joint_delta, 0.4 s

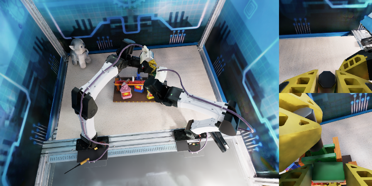R joints 56 71 57 -25 52 44, 291 -109 264, 92 -3 -38, -11 -97 -19, 36. L joints -37 110 107 -32 53 28, 320 -104 315, -9 -93 -35, -100 9 1, 17. Camera -185 9 982, 46 -2 -89, -9 -100 -2

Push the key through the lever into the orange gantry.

R471435404677404637497 L500500500500500500498
